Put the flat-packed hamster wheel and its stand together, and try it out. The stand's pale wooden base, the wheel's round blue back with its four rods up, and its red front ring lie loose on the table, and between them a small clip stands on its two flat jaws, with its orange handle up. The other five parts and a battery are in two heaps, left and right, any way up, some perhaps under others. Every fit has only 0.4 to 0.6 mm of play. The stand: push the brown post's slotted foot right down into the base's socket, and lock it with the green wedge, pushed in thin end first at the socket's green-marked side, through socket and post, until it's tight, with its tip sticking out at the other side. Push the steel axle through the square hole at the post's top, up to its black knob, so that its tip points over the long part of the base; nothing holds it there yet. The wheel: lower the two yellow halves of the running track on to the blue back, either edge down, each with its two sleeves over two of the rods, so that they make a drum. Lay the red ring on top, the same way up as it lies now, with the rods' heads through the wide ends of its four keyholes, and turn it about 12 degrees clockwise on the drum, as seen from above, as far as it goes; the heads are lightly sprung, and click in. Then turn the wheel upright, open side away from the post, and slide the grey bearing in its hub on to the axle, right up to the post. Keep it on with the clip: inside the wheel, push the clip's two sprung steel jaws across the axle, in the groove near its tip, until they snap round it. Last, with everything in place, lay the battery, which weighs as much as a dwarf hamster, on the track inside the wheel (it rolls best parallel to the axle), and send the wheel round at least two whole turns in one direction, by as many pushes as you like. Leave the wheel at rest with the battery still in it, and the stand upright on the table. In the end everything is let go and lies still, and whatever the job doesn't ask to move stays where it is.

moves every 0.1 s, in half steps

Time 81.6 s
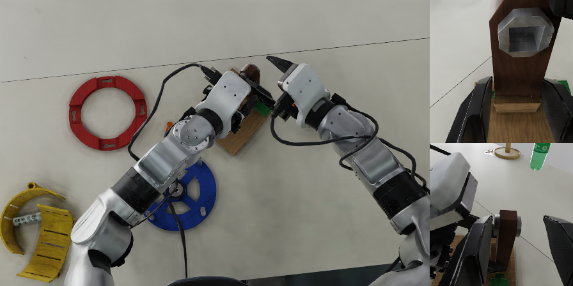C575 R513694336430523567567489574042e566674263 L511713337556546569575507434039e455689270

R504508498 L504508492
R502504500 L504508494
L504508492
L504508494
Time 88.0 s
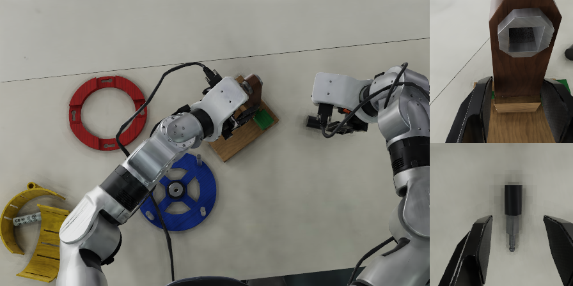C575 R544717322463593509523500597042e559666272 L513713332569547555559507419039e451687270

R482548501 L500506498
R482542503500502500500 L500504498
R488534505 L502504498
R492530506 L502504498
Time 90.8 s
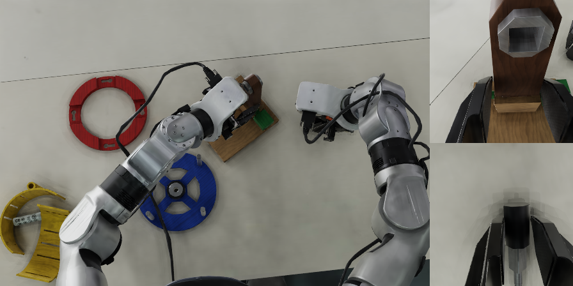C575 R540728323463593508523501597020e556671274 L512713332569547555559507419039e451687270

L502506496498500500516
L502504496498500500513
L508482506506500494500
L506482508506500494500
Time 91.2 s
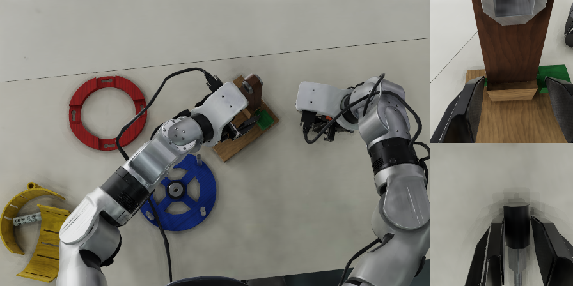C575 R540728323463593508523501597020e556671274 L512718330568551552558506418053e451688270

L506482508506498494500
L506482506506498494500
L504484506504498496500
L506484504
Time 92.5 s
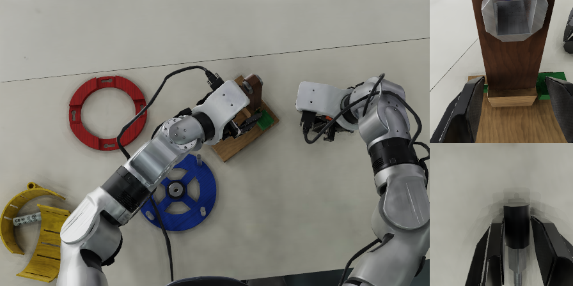C575 R540727323463593508524501597020e556671274 L513716331569549553558506419053e451687270

R498474500504504504490 L489488491
R498464502504506506490 L487482487
R492460506506506508490 L483486485
R489458511513520521490 L483488485
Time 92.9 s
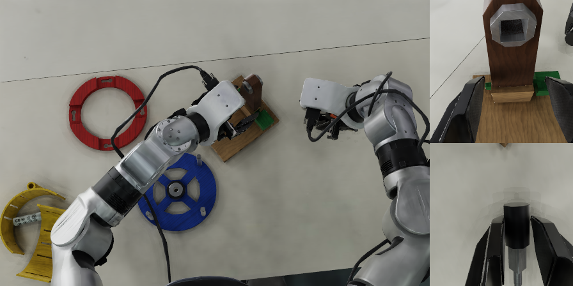C575 R541722323462592512527499596020e559668272 L510712329569549553558507419053e448686270

R489460515518532535490 L483486485
R483464517523540546490 L477502481491508511460
R479466519525542548490 L469516476485514523460
R479464521525542548490 L465540478478520537461
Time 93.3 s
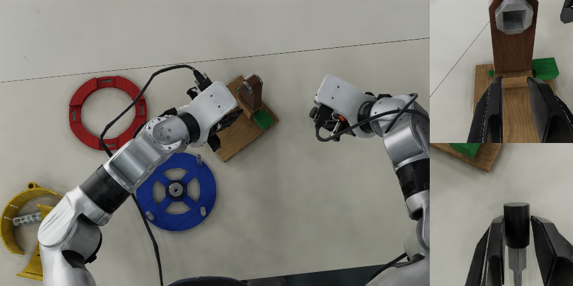C575 R540719324448579533550497587020e566669265 L507712326568557547553507415012e445683270

R478462525527542548490 L465554480473522540480
R482458527527542548490 L447560489469516546500
R484454527527544548490 L430558494467510550500
R486452527525546548490 L416542497463502550500
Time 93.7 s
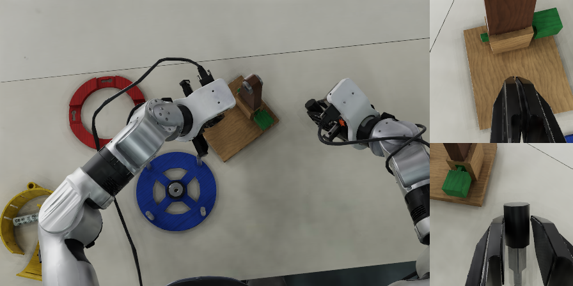C575 R538716327442559556571503571020e570672258 L499718324555579528541504409000e448675275

R486452525525546548490 L404530498463496550500
R490452527521548545490e508532468 L426520499476494535500
R492450528517548545490e504534472 L456516499487494519500
R492448528509548547490 L480512499496496508500
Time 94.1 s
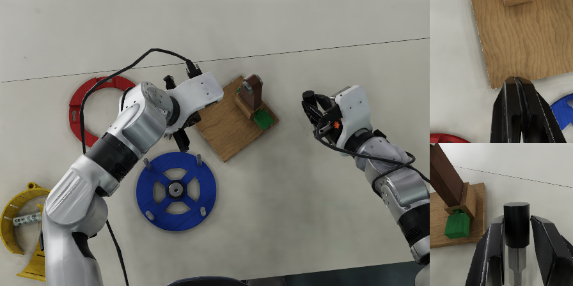C575 R536712330449539577586517549020e571678253 L490721323541590517541498409000e451670277

R494448526503550546490 L486506503
R495456522495548546490 L488502503
R495460520489546543490 L488502503
R497462520481544543490 L490502503
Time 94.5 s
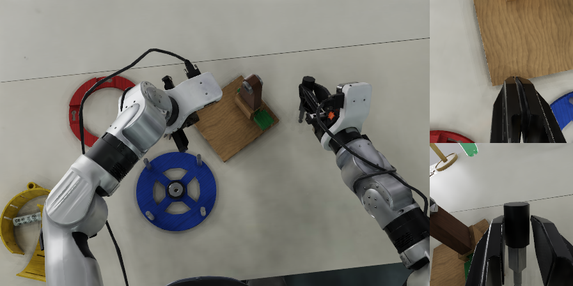C575 R534707334464531588589541521020e570682252 L489721323540590517542499409000e451670277

R495466516475542543490 L494502502
R493468514467538542490e477526517 L496502502
R493470512463536540490e473528522
R497472510468528532490
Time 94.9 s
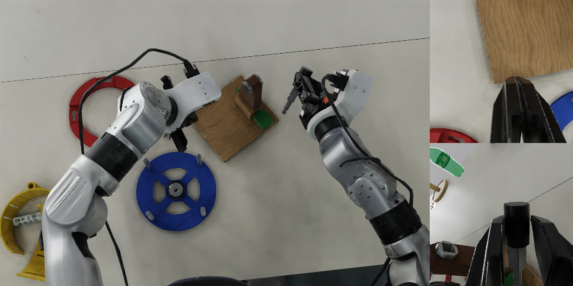C575 R532703337477542588577563490020e565687256 L489721324539590517542499409000e451670277

R504474508476520525490
R504482506479516521490
R508482506481516519490
R508480506481516517490
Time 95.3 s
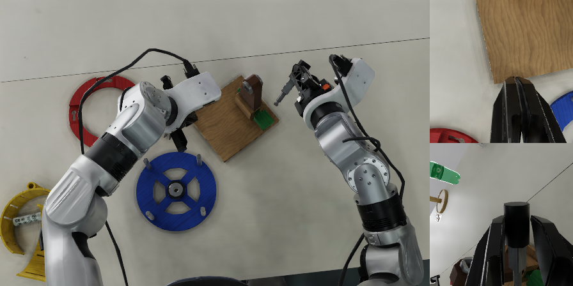C575 R531701338479552583566570473020e558692260 L489721324539590517542499409000e451670277

R508484504481516517490
R506484504481516517490
R506486504481516517490
R504486504479516517490
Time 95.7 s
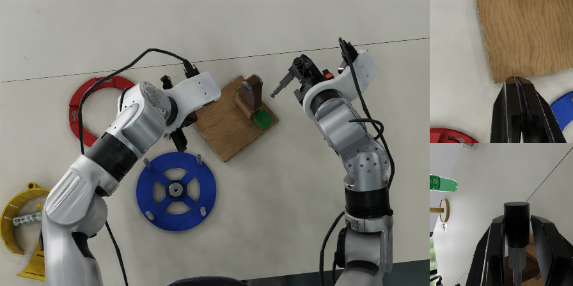C575 R531699339481560578555572458020e550693265 L489721324539590517542499409000e451670277

R502488502479516517490
R502490502481514515490
R502492502485512513490
R500492502489508509490
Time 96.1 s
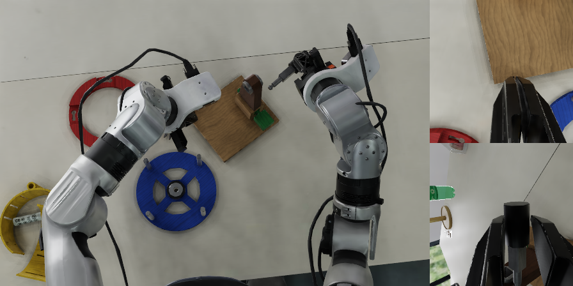C575 R531697340482567572544571446020e545692269 L489721324539590517542499409000e451670277

R498492500494506508490e469498514
R498494498e473502508
R504496498
R510494501
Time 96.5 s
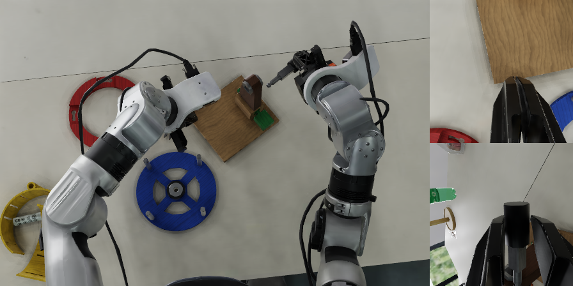C575 R530697340480568571540571442020e541692270 L489721324539590517542499409000e451670277

R500494500
R500494500
R500494500
R498494500
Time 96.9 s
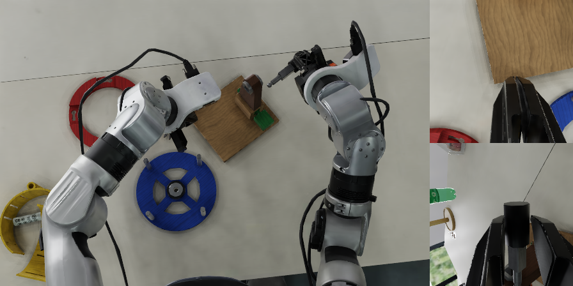C575 R530697340481568571540571443020e541692270 L489721324539590517542499409000e451670277

hold
hold
hold
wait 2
R504508508500504502490 L506514506
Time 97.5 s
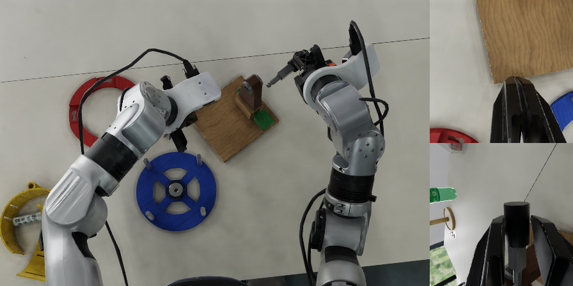C575 R530697340481568571541571443020e541692271 L489722324539590517543499409000e451670277

R505514516500510504490 L511528513504500500500
R501520522498508504490 L503530510
R495524524e475498509 L496524504
R491524517e471500508 L492520500
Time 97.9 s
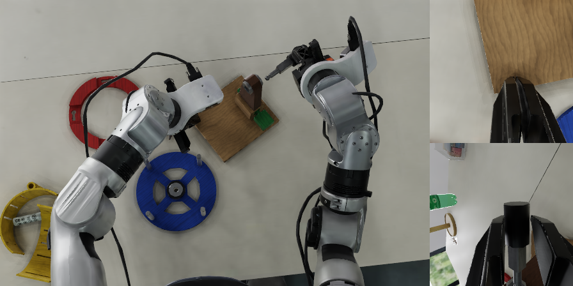C575 R530699344482568572538572442020e540691271 L490726325540590518542500409000e453673277

R493520514 L492520498
R500512506 L492518496
R496506504 L490518495
R496504502 L490518495
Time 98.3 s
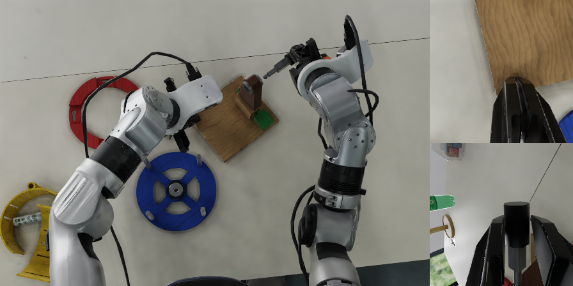C575 R530701345483568571538571441020e537691272 L490726325541589519541501409000e452673276

R496504500 L492518494496498504500
R492502498 L492518494496498504500
R488502493 L492518494496498504500
R487502491 L493518492498498506500
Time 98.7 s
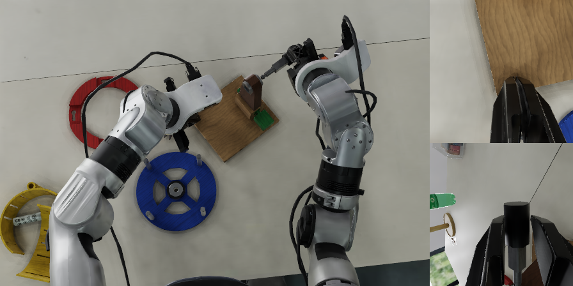C575 R528701344482567572538572442020e537692272 L490726325542589519541500409000e452673276

R489504489 L493518492498498506500
R489506489 L492518494498496506500
R487506489e476510495 L490518493496496504500
R487506489e474510494 L492518494496496504500
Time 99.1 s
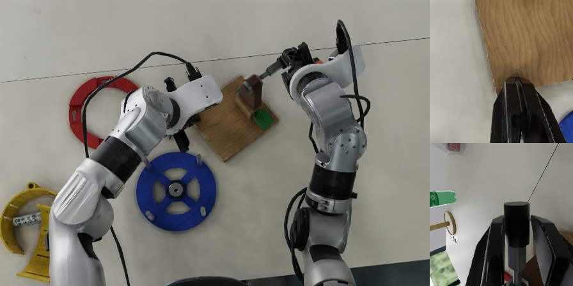C575 R526701343482567572538572442020e534693271 L490726325541589520541501409000e452673276

R489504489 L492518494
R491502487 L492518494496498504500
R483502485 L494516494
R487506489 L493518492496498504500
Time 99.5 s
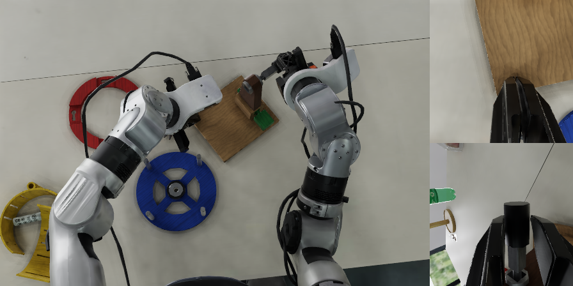C575 R524700341482567572537572442020e531694270 L490726325541589519541501409000e452673276

R494504494 L493518492498498506500
R494506496 L493518492498498506500
R494508496 L492518494496496504500
R494508498 L490518493496496504500
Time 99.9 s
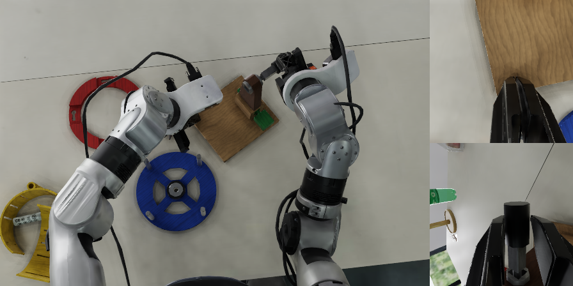C575 R524700341483567572537572442020e531695270 L490726325541589520541501409000e452673276

R494508498 L492518494496498504500
R496506498 L493518492
R498504498 L493518492
L493518492
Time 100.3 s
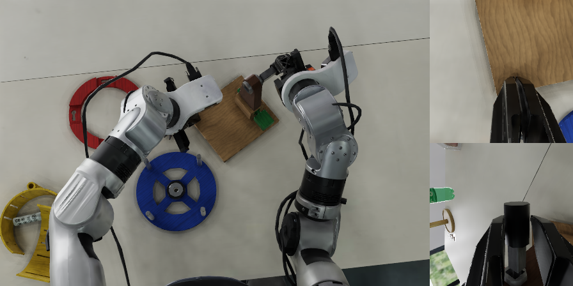C575 R523701340483568572538572441020e531695270 L490726325541589519541501409000e452673276

L490518493496496504500
L490518493496496504500
L490518493496498504500
L492518494496498504500
R498500498502500500490 L493518492496498504500
R498498496504502500490 L493518492498498506500
R498496494 L493518492498498506500
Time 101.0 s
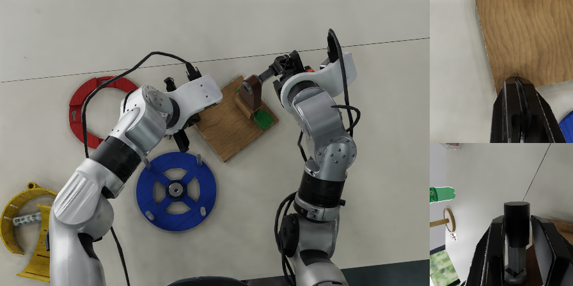C575 R523701340483567572537572442020e530696269 L490726325541589519541501409000e452673276

R498494496504502500490 L492518494496496506500
R498494496506500502490 L490518493496498504500
R498494494 L490518493496498504500
R494496494 L494518492
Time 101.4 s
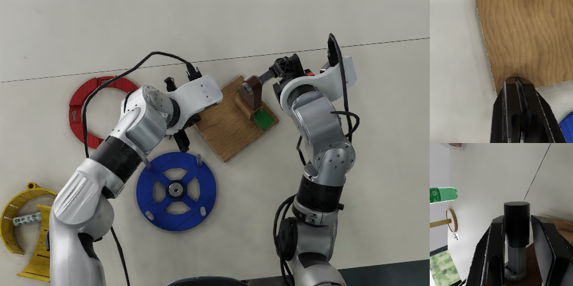C575 R523700339483565574536574443020e530697268 L490726325541589519541501409000e452673276

R491496491 L493518492496498504500
R490498493 L493518492496498504500
R490498495 L493518492496498504500
R490498497 L493518492496498504500
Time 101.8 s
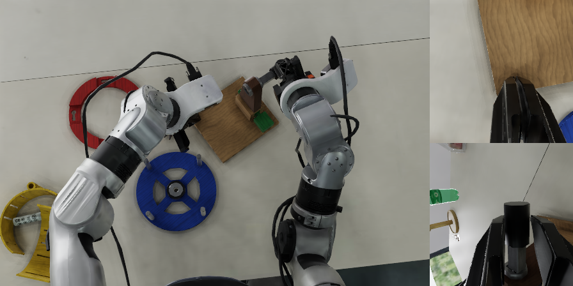C575 R523700338484565574535574443020e529697268 L490726325541589519541501409000e452673276

R490500499 L493518492496498504500
R490500499 L493518492496498504500
R490500499 L493518492496496504500
R492500500 L493518492496496504500
R492500500 L490518493496496504500
R492500500 L492518494496498504500
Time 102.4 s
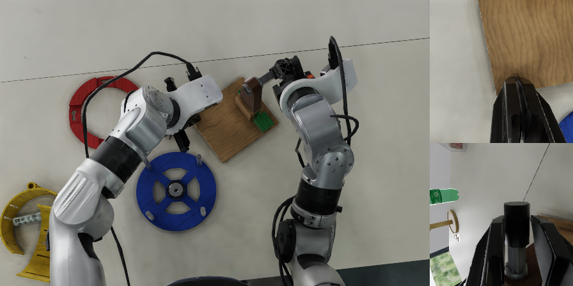C575 R523700338484565574535574443020e529697267 L490726325541589520541501409000e452673276

R494500500 L490518493496498504500
R494500500 L493518492496498504500
L493518492496498506500
L493518492496498506500
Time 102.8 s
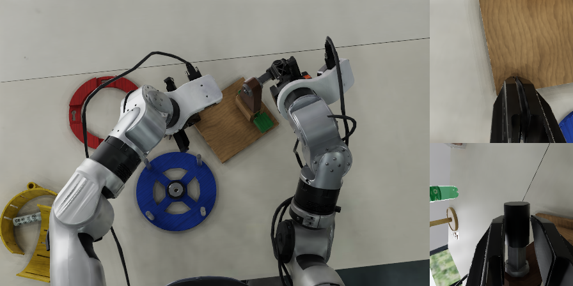C575 R522700338483565574537574443020e529697267 L490726325541589519541501409000e452673276

L493518492496498506500
L494516492
R496498500498498496490 L494516492
R490500497495496490490 L493516492
R486502493492500494490 L494516492
R487504489490506497490 L494516492
R491502487496510496490 L493518492
